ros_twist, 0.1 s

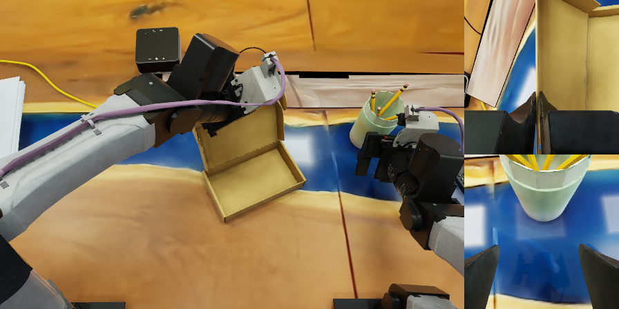R 324 -334 89, 87 -7 -49, -8 -100 0, 86. L 368 1 190, 52 -48 -71, -85 -38 -36, 2. Camera -7 1 729, 46 -1 -89, -1 -100 1

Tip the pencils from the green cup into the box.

right_twist: {linear: {x: 0.003, y: 0.005, z: -0.006}, angular: {x: 0.03, y: 0.01, z: -0.02}}
right_gripper: {position: 0.087}
left_twist: {linear: {x: 0.000, y: 0.000, z: 0.000}, angular: {x: 0.00, y: 0.00, z: 0.00}}
left_gripper: {position: 0.000}
